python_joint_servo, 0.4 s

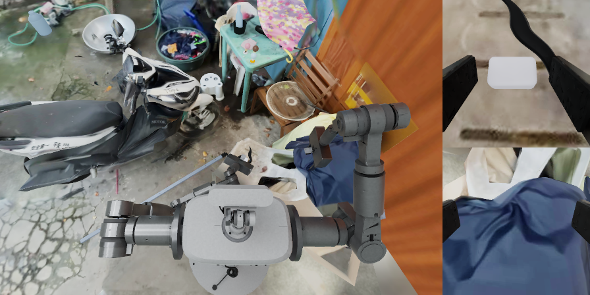R joints 46 100 -95 -108 -157 30 -107, 376 -391 793, -1 1 -100, 100 0 -1, 94. L joints -99 -112 152 -68 29 57 -41, 524 -97 478, 59 -35 -73, -51 -86 0, 60. Camera -120 39 1843, 47 1 -88, 1 -100 -1
right.servo_j([0.807, 1.750, -1.661, -1.891, -2.737, 0.530, -1.873])
right.gripper.move(0.094)
left.servo_j([-1.724, -1.957, 2.651, -1.186, 0.508, 0.991, -0.718])
left.gripper.move(0.060)

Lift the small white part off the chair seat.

left.servo_j([-1.729, -1.958, 2.646, -1.169, 0.510, 0.973, -0.724])
